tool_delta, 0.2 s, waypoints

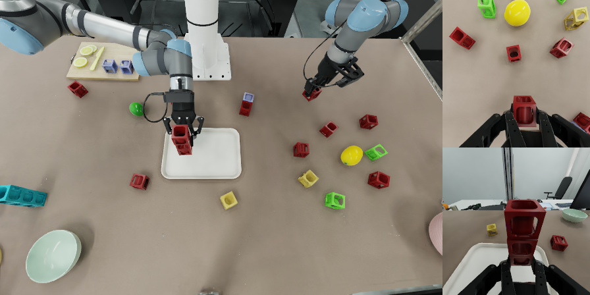R -98 589 278, 4 58 -82, -100 0 -5, 45. L 406 585 525, 1 100 0, -88 1 -47, 45. Camera 700, 4 91 41, 100 -5 0

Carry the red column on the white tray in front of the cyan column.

R512508491500500500460 L500500500500500500460
